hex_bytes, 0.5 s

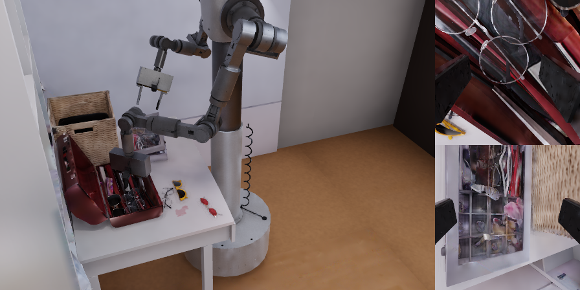R -349 1096 1961, -29 85 -45, -89 -41 -20, 94. L -357 1221 1470, -1 100 0, -93 0 36, 62. Base. Camera 1303, 0 56 83, 100 0 0

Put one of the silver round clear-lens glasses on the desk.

80080080080080080000181A7ED91F80680D7FB580800800800
